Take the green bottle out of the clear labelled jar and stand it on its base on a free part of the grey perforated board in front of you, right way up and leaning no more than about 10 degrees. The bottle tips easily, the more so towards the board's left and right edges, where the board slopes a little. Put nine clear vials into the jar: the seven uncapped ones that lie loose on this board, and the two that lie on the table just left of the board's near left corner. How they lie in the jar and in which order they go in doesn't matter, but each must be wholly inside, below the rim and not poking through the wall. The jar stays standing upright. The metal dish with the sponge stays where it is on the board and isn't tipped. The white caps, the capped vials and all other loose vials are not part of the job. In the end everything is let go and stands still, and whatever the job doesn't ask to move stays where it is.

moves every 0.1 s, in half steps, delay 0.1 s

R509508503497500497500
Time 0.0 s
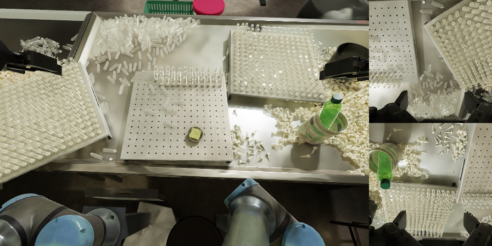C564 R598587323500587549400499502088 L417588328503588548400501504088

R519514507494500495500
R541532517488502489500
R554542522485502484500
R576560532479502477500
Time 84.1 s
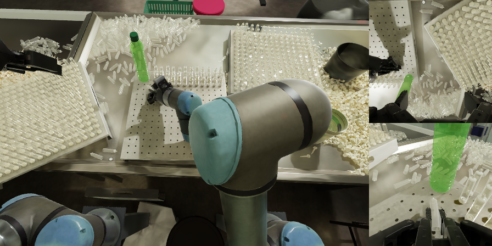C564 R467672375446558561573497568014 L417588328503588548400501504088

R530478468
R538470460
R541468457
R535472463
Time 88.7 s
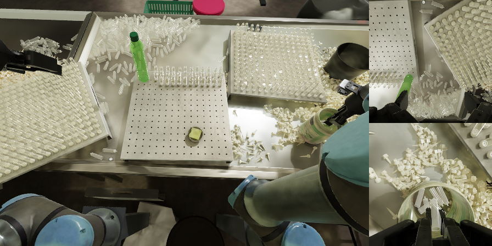C564 R648660326501600500572499569014 L417588328503588548400501504088

R499538498
R499520498
R500512500
hold
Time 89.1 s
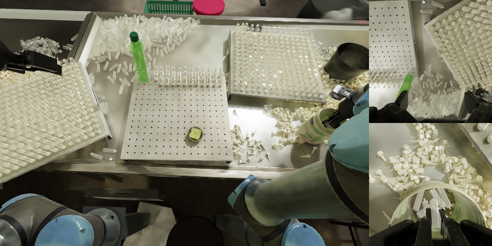C564 R648666326500600500572499569014 L417588328503588548400501504088

hold
hold
hold
R499500498498500501514
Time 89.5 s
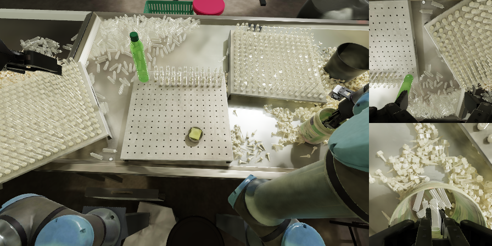C564 R648666326500600500572500569014 L417588328503588548400501504088

R499500498498500501507
R500500500498500501507
hold
R500484500
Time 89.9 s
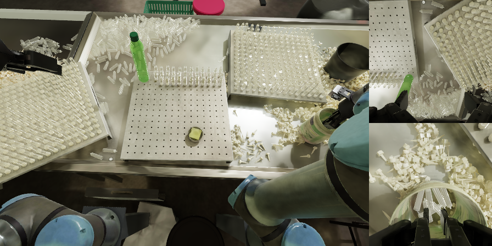C564 R648666326500600499572500569021 L417588328503588548400501504088

R499468498
R500432500
R500410500
R498384501
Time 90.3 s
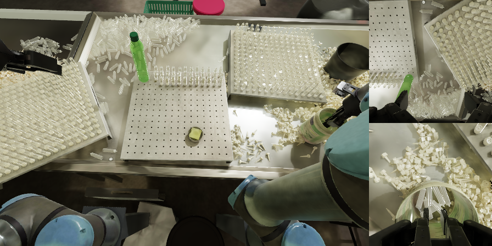C564 R648659326500600499572501569021 L417588328503588548400501504088

R496378499
R477392499501500502500
R459412495501498504500
R422448492502496508512
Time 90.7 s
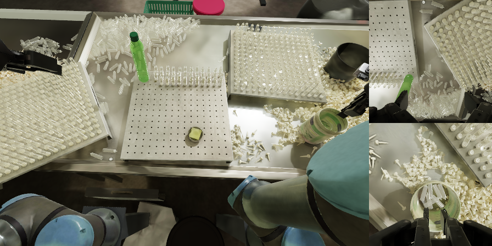C564 R646639326499600499572501569021 L417588328503588548400501504088

R401466490504494507512
R366496485503494512511
R349508484503492512500
R336518482504492513500
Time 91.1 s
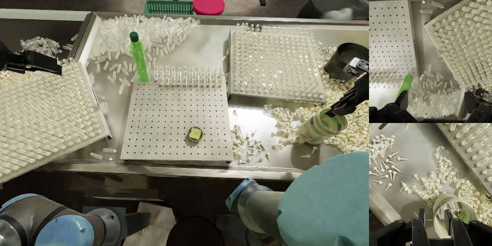C564 R631633324495600501570503571033 L417588328503588548400501504088

R336516482504492513500
R336516482505492515500
R334516482504492513500
R334516480504492513500
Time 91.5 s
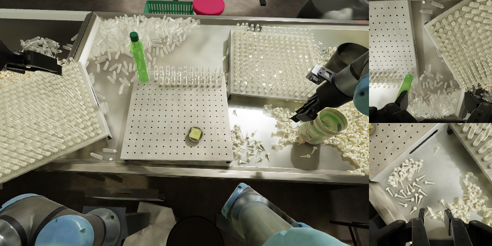C564 R598637321485599503565507575033 L417588328503588548400501504088

R334516480504492513500
R338516481506492513500
R336516482506492513500
R336516482506492513500
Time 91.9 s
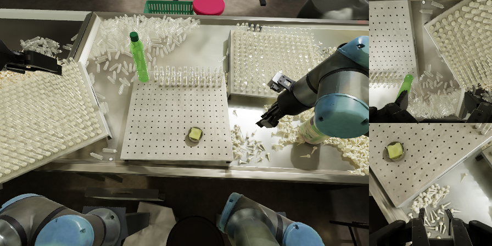C564 R568640318477597505561510579033 L417588328503588548400501504088

R336516482505492515500
R336516480506492513500
R336516480506492513500
R336518480506490513500
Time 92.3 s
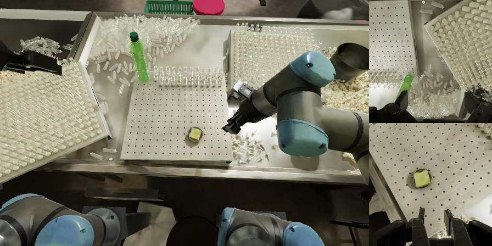C564 R539643314469595507556512582033 L417588328503588548400501504088

R336518482506492515500
R336518480506492513500
R336518480506492513500
R336518480506492513500
